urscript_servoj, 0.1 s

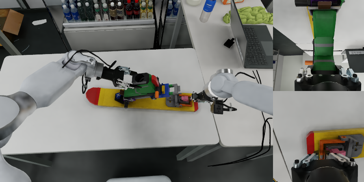R joints 49 49 -117 86 -27 25 -22, 560 -260 30, 27 15 -95, 8 98 18, 13. L joints -33 -61 99 -57 86 19 -67, 584 10 196, -8 -94 -34, 100 -9 2, 54. Camera 168 37 896, 47 -1 -88, -3 -100 0
servoj([0.8510, 0.8572, -2.0454, 1.4954, -0.4697, 0.4376, -0.3881]) # right
rq_move(218) # right
servoj([-0.5815, -1.0685, 1.7248, -0.9989, 1.4938, 0.3401, -1.1629]) # left
rq_move(102) # left

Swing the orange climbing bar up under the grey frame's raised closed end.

servoj([0.8525, 0.8590, -2.0469, 1.4955, -0.4679, 0.4382, -0.3871]) # right
rq_move(240) # right
servoj([-0.5838, -1.0665, 1.7266, -0.9982, 1.4959, 0.3393, -1.1626]) # left
rq_move(144) # left
